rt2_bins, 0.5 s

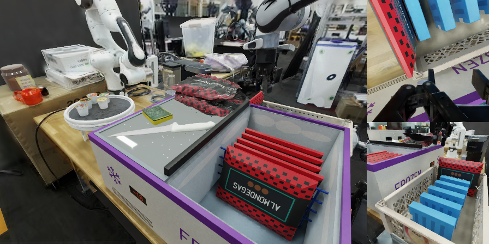R 619 -100 283, -17 2 -99, -98 13 17, 54. Camera 258 629 553, 68 -53 -50, -62 -78 -1

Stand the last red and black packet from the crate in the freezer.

0 157 94 124 128 129 160 99
